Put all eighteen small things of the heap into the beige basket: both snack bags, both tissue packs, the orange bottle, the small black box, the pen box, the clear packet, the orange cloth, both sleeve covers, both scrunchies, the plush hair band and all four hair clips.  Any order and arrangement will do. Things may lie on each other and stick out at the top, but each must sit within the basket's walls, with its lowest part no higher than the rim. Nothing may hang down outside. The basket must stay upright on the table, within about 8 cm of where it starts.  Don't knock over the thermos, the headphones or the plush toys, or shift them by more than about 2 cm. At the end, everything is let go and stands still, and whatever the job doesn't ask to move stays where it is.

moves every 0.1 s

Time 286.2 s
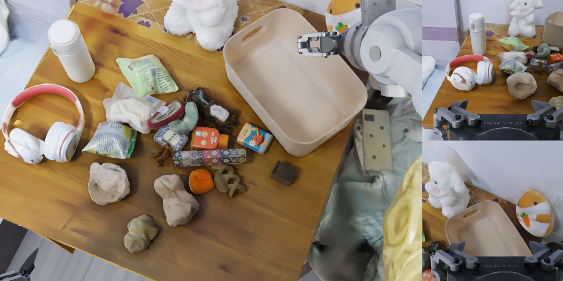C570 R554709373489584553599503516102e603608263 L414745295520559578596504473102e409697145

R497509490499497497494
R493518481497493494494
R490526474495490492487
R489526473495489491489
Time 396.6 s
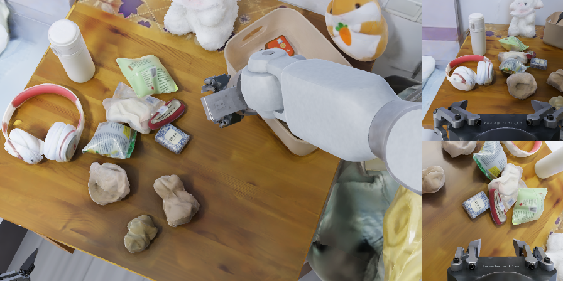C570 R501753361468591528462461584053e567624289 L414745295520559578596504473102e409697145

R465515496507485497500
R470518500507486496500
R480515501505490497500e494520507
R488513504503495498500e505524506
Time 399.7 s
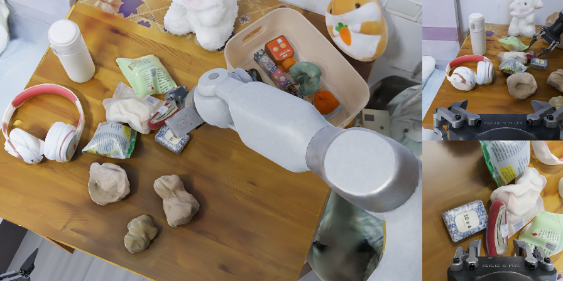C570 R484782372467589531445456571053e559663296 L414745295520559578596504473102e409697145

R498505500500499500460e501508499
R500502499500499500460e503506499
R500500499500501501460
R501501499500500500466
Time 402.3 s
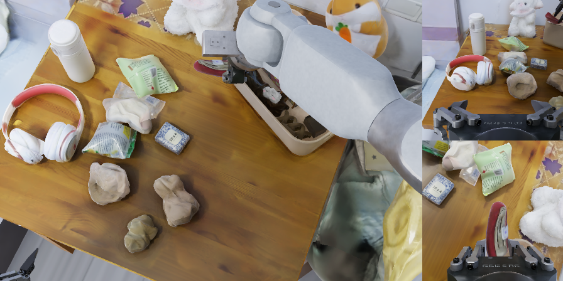C570 R512751382482594528499472596034e575648293 L414745295520559578596504473102e409697145

R530501513497515501490
R527501511498512500490
R527502512498512500490
R529503513498515501490
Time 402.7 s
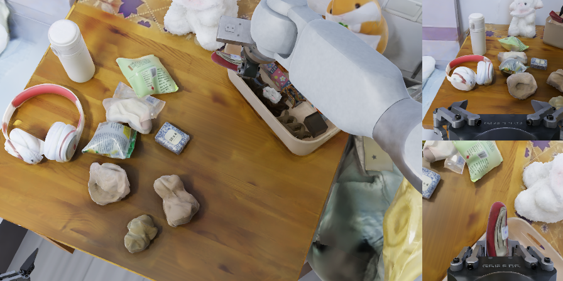C570 R520752384486595527514475596034e576650293 L414745295520559578596504473102e409697145

R526502512499512501490e499498500
R527505512499511501490e497498501
R534507515499514499490
R529507513499512499490
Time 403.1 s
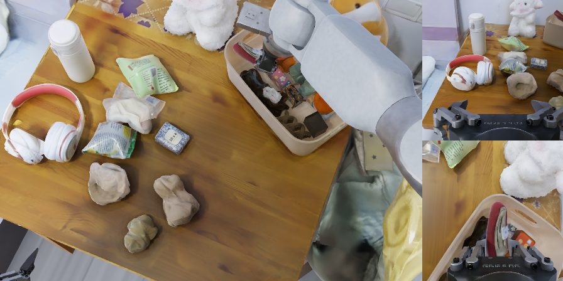C570 R531755389490596527532478592034e575651293 L414745295520559578596504473102e409697145

R524513511499511500490
R524519511499513501490
R525521510499513500490
R517520507499509500490e488509503
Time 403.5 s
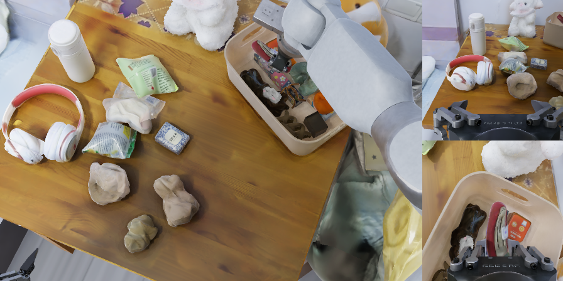C570 R540762392494596526547480586034e574658294 L414745295520559578596504473102e409697145

R507517505500504500490e487505503
R508515504501502498490
R506512503
R504510502500502500490
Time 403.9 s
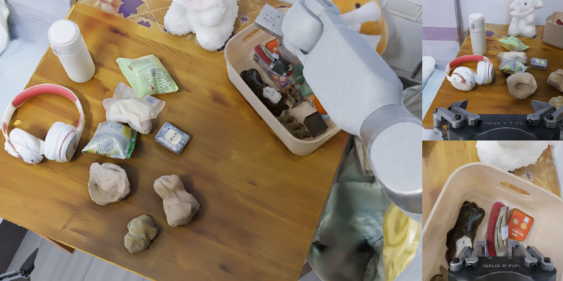C570 R542769393495596526551480584034e570661294 L414745295520559578596504473102e409697145

R502508502
R502507502500502500490
R502506502e492499502
R503506502e492499502
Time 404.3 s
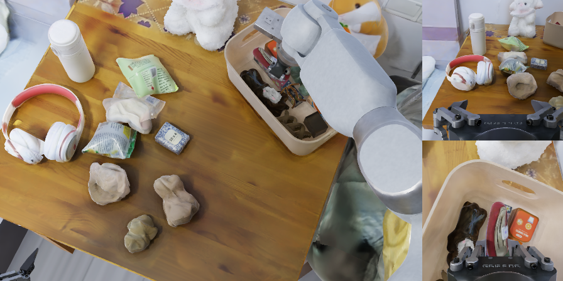C570 R541773393495597526553481583034e568663295 L414745295520559578596504473102e409697145

R507505503501501498490
R505502503
R502500501
R501498502
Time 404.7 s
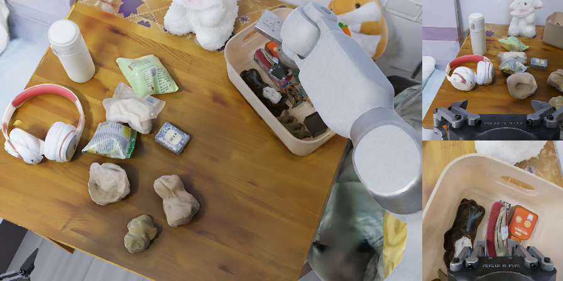C570 R543774393496596526553480582034e567663295 L414745295520559578596504473102e409697145

R501498502
R501498502
R501498502
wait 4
R500500500500500500516
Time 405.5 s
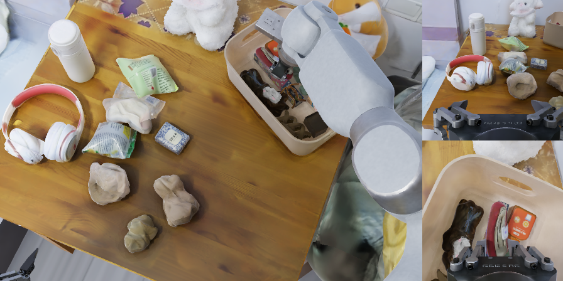C570 R543774394496596526553480582034e566663295 L414745295520559578596504473102e409697145

R500500500500500500516
R500500500500500500514
R500500500500500500506
hold
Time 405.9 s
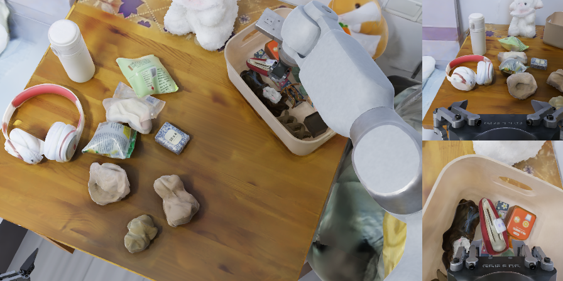C570 R543774394496596526553480582049e566663295 L414745295520559578596504473102e409697145

hold
hold
hold
R501486495
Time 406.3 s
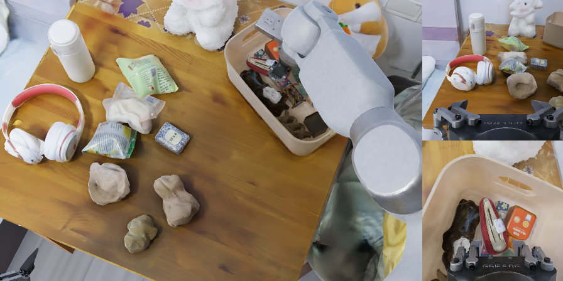C570 R543773393496596526553480582049e568661295 L414745295520559578596504473102e409697145

R501472491
R496458483499499502500
R488454475498497504500
R479465472498496504500e515456492
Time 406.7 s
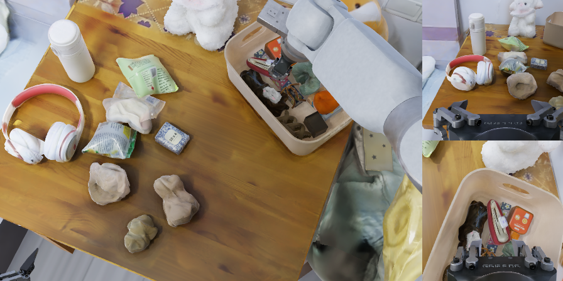C570 R540757386492597525553483583049e576648293 L414745295520559578596504473102e409697145

R475478474498497504500e504464494
R477487473498496502500
R486493483
R484496483498499502508
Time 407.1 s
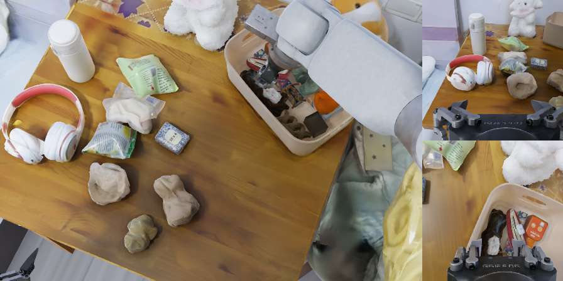C570 R532752379489597523550486585049e578639291 L414745295520559578596504473102e409697145

R478497480498499503508e493484498
R469496476498497504506e490480498
R484498484499497501500
R482501484499497501506
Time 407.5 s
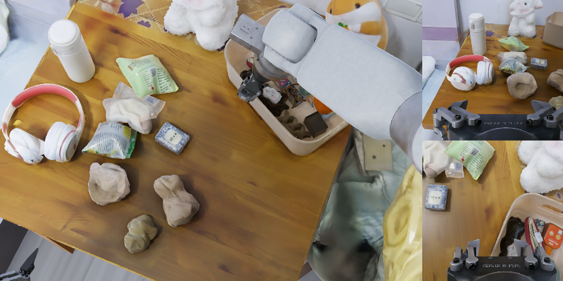C570 R523751371484597520549490587057e575633290 L414745295520559578596504473102e409697145

R477503481498498503506
R468503476498497504500e490490500
R479502484499498502500e488489500
R482504485499497501505
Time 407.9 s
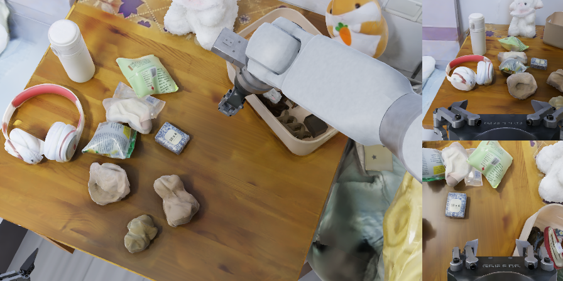C570 R513752365480596518547494588062e573630290 L414745295520559578596504473102e409697145

R477506483498498503505
R468508477498497504500
R477506484499497502500e490498502
R479510486498498502500e488501503
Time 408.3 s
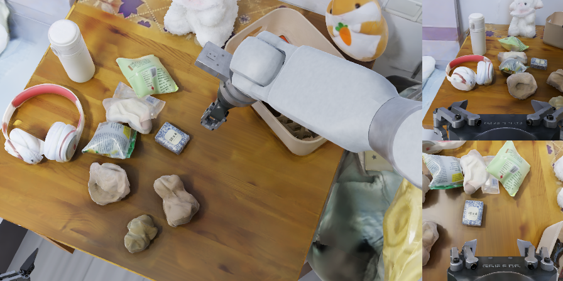C570 R504754358475596515544497590066e570631291 L414745295520559578596504473102e409697145

R477513486499498502500
R471517483498497503500
R479512486498498503500
R481516491499498503500
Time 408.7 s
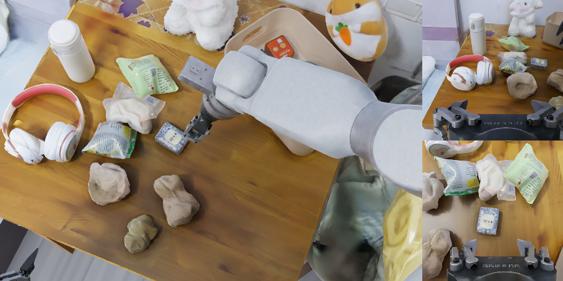C570 R495760353471595513542500591066e566635293 L414745295520559578596504473102e409697145

R479522494499498503500
R476527491498498503500
R483518495
R490516500
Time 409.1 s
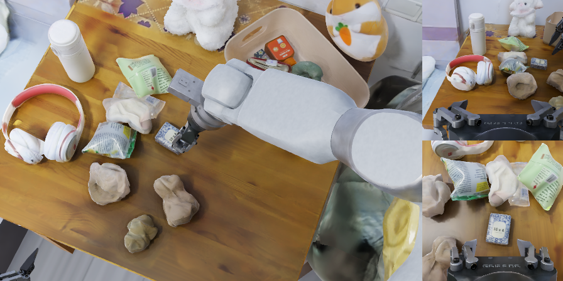C570 R488767351468594510540503592066e563641294 L414745295520559578596504473102e409697145

R492516503
R492517501e498520503
R495515502e500519502
R495511501
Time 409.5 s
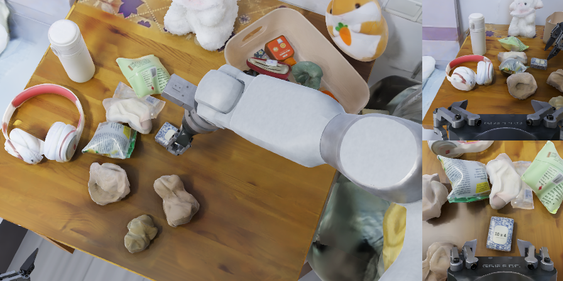C570 R485773352468594511539503592066e561647296 L414745295520559578596504473102e409697145

R497509502500500501500
R496507501
R497507501
R497508501
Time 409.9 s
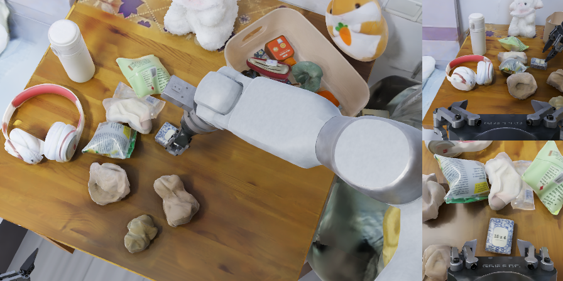C570 R484776353467594511539503592066e560650296 L414745295520559578596504473102e409697145

R497508500
R498506499
R499503500
R500501500
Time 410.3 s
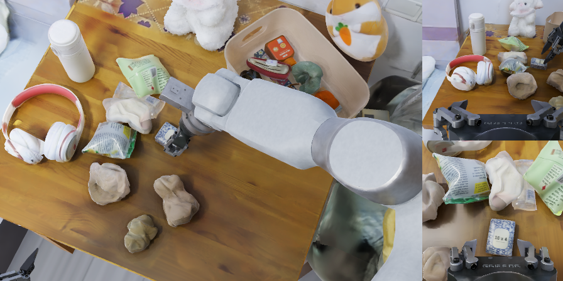C570 R483778353467594511539503592066e559652296 L414745295520559578596504473102e409697145

hold
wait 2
R501506500500504500500
R502511501500509500500
R500513500500508500500
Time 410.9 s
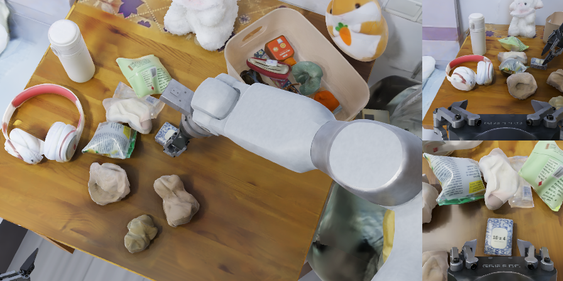C570 R484780353468594513545503589066e559654296 L414745295520559578596504473102e409697145

R498511500500504500500
R497509501
R497507502
R497507502500501501500
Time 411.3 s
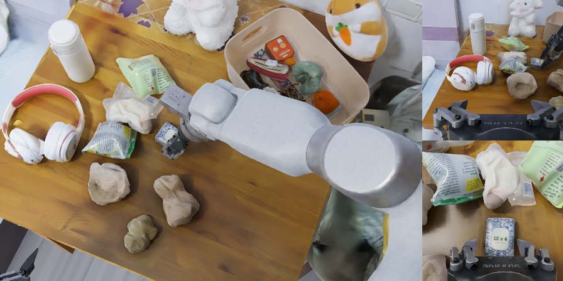C570 R483784353469594514548503588066e558657296 L414745295520559578596504473102e409697145

R498507502
R498508502500502500500
R498505502
R499503500500501500460
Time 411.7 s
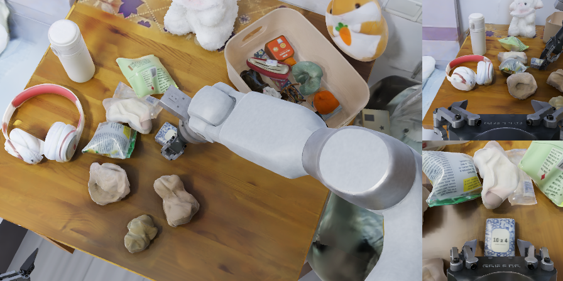C570 R482787354469594515550503587062e557660296 L414745295520559578596504473102e409697145

R500500501500500500460
R499500500500500500460
R499500501500500500460
R499500500500500500460
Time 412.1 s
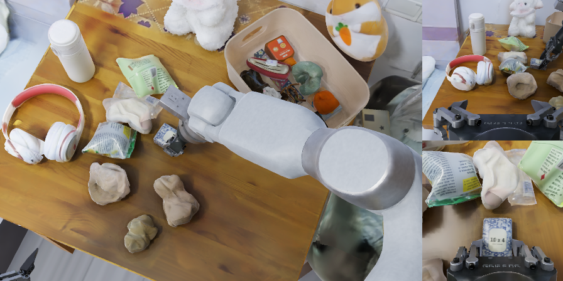C570 R482787354469594515550503587047e557659296 L414745295520559578596504473102e409697145

R500499500500500500460
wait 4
R500485500
R501470500
R510454504499500500490
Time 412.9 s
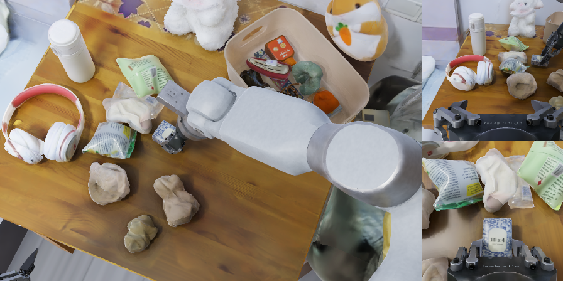C570 R483779353469594514549503587047e560654296 L414745295520559578596504473102e409697145

R520448504499500498490
R534452507499501497490
R540458505498500498490
R542472505498501498490
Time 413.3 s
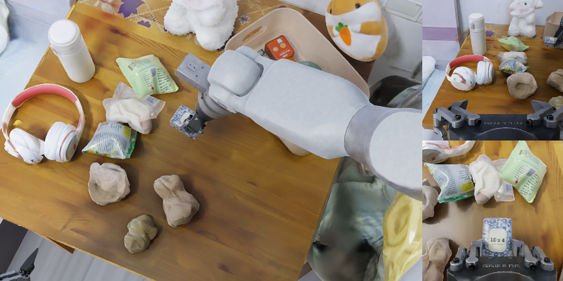C570 R495761355472595512550504587047e568640293 L414745295520559578596504473102e409697145

R539480506499501497490e511473492
R535485502498500497490e505475493
R525490503
R525492504
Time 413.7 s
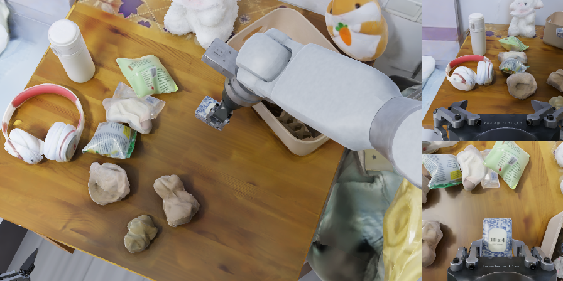C570 R506756357475596510551504586047e571632291 L414745295520559578596504473102e409697145

R531492503499500498490
R539489505498501497490e506483493
R526492505e499485495
R527493506
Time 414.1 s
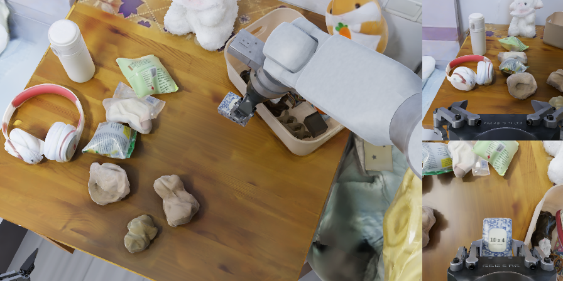C570 R518752358477597508551505586047e574627289 L414745295520559578596504473102e409697145

R530494503499500498490
R539493505498501497490
R527495505
R528497506e500493497
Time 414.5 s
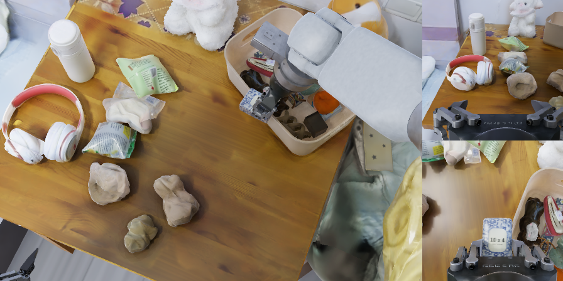C570 R529750358479598506551506586047e576625287 L414745295520559578596504473102e409697145

R533499504499501498490e501494497
R543499506499501496490
R526498505
R527505505499501499490
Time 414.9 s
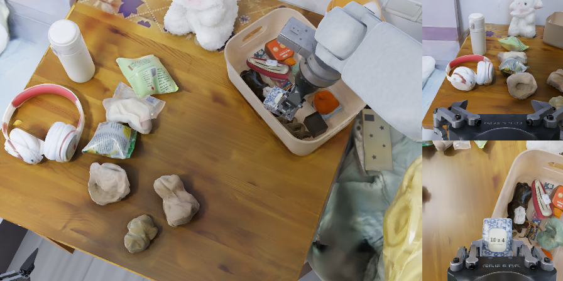C570 R541750360481598505551505586047e578624286 L414745295520559578596504473102e409697145

R530511504499501498490
R539516504499501497490
R525511502
R517518502
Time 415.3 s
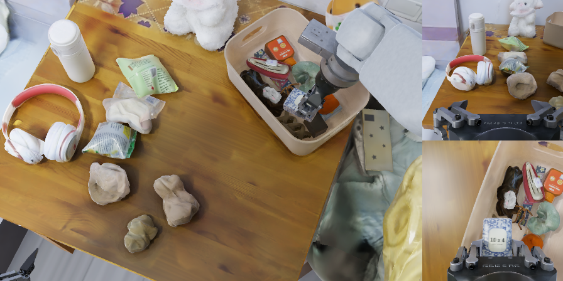C570 R552754361484599504552505585047e580627287 L414745295520559578596504473102e409697145

R515527502499501499490
R519534500498501498490e495524509
R514523501
R506519501
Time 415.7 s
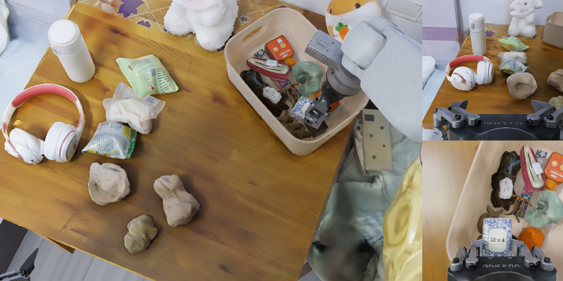C570 R557765361485599503553506585047e579635290 L414745295520559578596504473102e409697145

R501519502
R501520499
R500516500
R500512501
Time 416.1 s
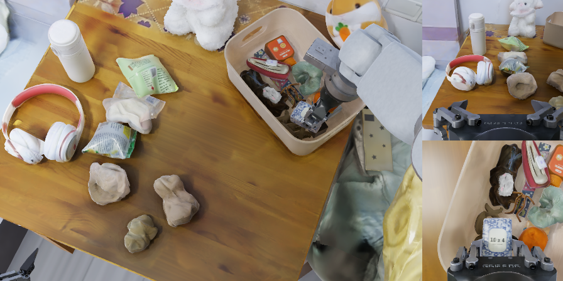C570 R557771361485599502553506585047e578639291 L414745295520559578596504473102e409697145

R500510501
R500508501
R500508501
R499508501
